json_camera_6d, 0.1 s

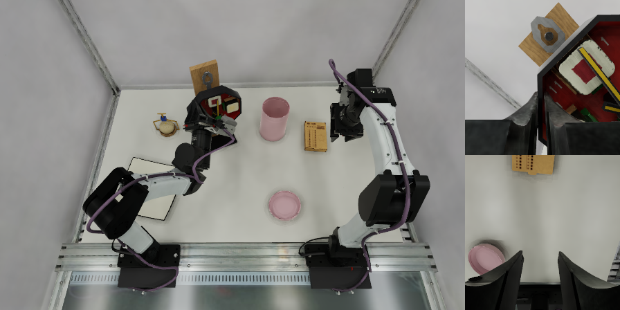R 342 -59 889, 5 15 99, 100 1 -5, 37. L -107 -152 832, 7 -99 12, 70 14 70, 5. Camera 970, -3 -49 -87
{"right": {"position": [0.342, -0.059, 0.889], "rotation": [0.019, -0.988, 0.153, 0.999, 0.011, -0.049], "gripper": 0.037}, "left": {"position": [-0.107, -0.152, 0.832], "rotation": [0.713, -0.033, -0.700, 0.697, 0.138, 0.704], "gripper": 0.005}}

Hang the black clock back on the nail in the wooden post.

{"right": {"position": [0.342, -0.059, 0.889], "rotation": [0.019, -0.988, 0.153, 0.999, 0.012, -0.049], "gripper": 0.038}, "left": {"position": [-0.108, -0.156, 0.833], "rotation": [0.713, -0.031, -0.700, 0.697, 0.138, 0.704], "gripper": 0.000}}
